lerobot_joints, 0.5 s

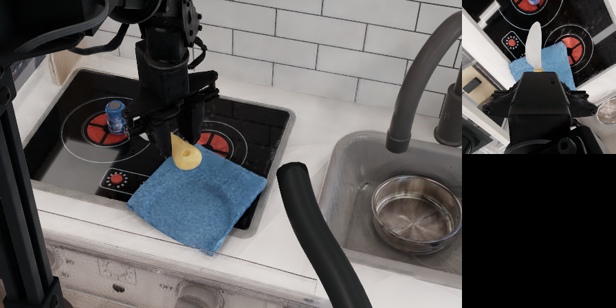R joints 5 6 28 4 56 -51, 280 26 78, 0 -1 -100, 80 -60 1, 20. Camera -187 -181 567, 67 22 -71, 31 -95 0
{"j1.pos": 5.2, "j2.pos": 6.3, "j3.pos": 28.2, "j4.pos": 4.2, "j5.pos": 56.3, "j6.pos": -50.9, "grip.pos": 39}

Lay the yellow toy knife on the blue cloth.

{"j1.pos": -2.3, "j2.pos": 11.0, "j3.pos": 35.5, "j4.pos": 5.6, "j5.pos": 44.2, "j6.pos": -57.8, "grip.pos": 5}
